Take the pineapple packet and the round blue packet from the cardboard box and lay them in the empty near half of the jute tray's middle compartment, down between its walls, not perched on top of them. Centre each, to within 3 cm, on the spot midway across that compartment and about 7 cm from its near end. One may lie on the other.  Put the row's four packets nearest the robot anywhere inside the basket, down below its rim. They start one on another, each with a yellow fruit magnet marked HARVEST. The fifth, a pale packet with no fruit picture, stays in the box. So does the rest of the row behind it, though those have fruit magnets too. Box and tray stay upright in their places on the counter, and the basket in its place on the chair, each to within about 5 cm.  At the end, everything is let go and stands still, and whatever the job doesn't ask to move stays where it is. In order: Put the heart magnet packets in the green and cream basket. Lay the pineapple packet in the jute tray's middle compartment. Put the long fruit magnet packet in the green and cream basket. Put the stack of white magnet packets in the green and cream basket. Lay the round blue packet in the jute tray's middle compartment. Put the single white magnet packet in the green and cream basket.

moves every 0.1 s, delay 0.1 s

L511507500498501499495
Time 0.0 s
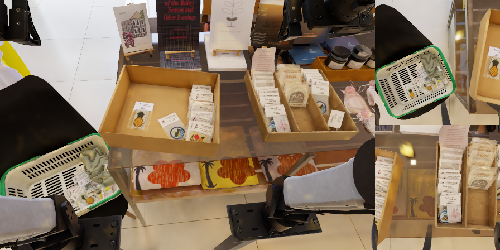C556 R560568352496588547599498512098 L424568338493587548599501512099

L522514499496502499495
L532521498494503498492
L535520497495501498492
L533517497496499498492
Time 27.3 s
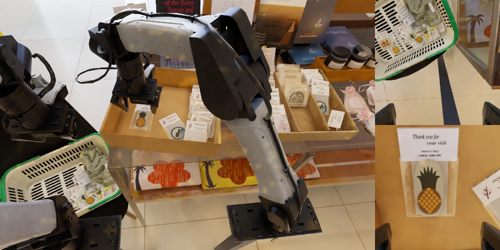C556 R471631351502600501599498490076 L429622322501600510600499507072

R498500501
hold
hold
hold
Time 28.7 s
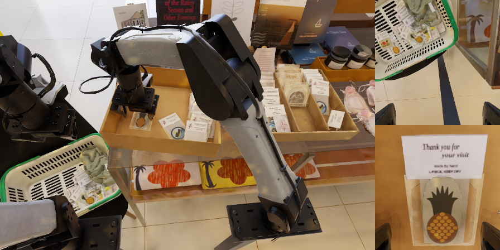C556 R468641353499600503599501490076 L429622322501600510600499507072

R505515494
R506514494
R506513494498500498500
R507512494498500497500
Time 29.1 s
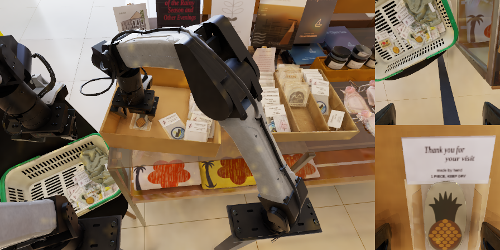C556 R468643353499600503599502490076 L429622322501600510600499507072

R507510494498500497500
R507509493498500497500
R507508494498500497500
R507508494498500498500
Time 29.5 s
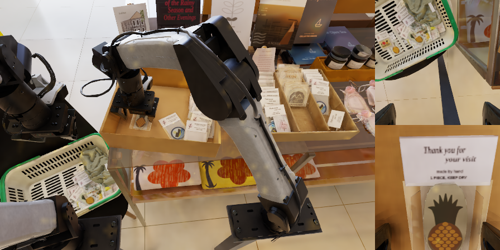C556 R468644353499600503599501490076 L429622322501600510600499507072

R507508494498499498500
R506507494498499498500
R506507494498500497500
R507507494498500497495
R506507494498499497495
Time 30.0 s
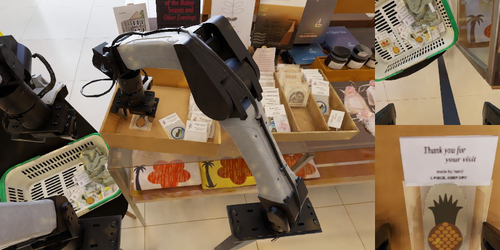C556 R468644353499600503599502490074 L429622322501600510600499507072

R506507494498500497492
R505507494498500498492
R504507494498500498492
R502506495498499499492
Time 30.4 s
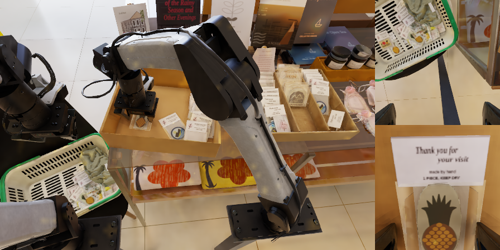C556 R470644353501600504599499490063 L429622322501600510600499507072

R501506495498499500492
R500506495498499500492
R499506495497499501492
R500506495497500500492
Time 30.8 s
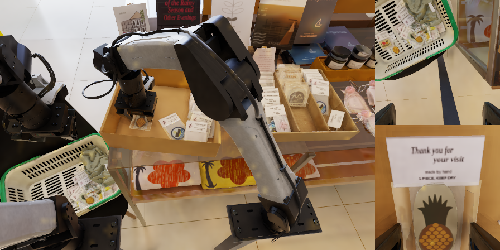C556 R470644353501600504599499490054 L429622322501600510600499507072

R501506495497500500492
R501507495497500500493
R502507495497500500495
R503507495497500499500
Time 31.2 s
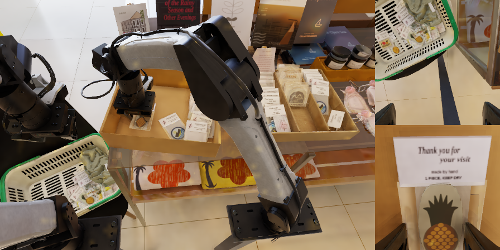C556 R469644353500600505600500490047 L429622322501600510600499507072

R504507495497500499500
R504507495497500499500
R504507495496500499500
R504507495496500499500
R504507495497500499500
R504507495497500499500
R504507495497500499500
R504507495497500499500
R506493495497500499500
R507478495497500499500
R509464494497500499500
R510450494497500499500
R509445497
